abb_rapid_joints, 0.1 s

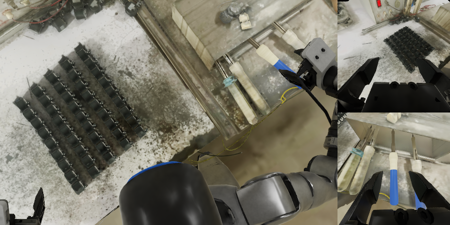R joints -1 -49 -33 21 13 16 71, 234 -358 86, 67 38 -64, 49 -87 -1, 55. L joints 17 41 73 -49 -12 75 -81, 162 281 179, 75 -29 -59, -35 -94 2, 82. Camera 88 -4 967, 15 -6 -99, -35 -94 0
T_ROB_R: MoveAbsJ [-1.2,-49.5,-33.3,21.1,13.3,15.6,71.4], vmax, fine, tool0;
T_ROB_R: g_MoveTo 55.0;
T_ROB_L: MoveAbsJ [16.9,41.1,72.9,-48.7,-11.5,75.0,-80.8], vmax, fine, tool0;
T_ROB_L: g_MoveTo 81.8;

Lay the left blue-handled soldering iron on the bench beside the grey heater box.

T_ROB_R: MoveAbsJ [-3.9,-47.1,-30.2,24.9,11.6,12.1,69.2], vmax, fine, tool0;
T_ROB_R: g_MoveTo 53.8;
